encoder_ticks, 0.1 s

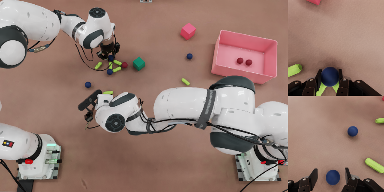R joints 82 50 -8 -86 -51 163 80, 202 271 67, 43 45 -79, 72 -69 0, 58. L joints -15 35 -17 -113 16 145 -74, 522 213 23, 0 0 -100, 53 -84 0, 35. Camera -107 9 1032, 36 1 -93, 1 -100 0
2984,2621,1962,1070,1467,3904,2955,58,1877,2449,1855,766,2230,3695,1206,35

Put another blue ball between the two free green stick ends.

2991,2650,1950,1088,1463,3917,2970,58,1877,2455,1857,767,2232,3698,1206,0
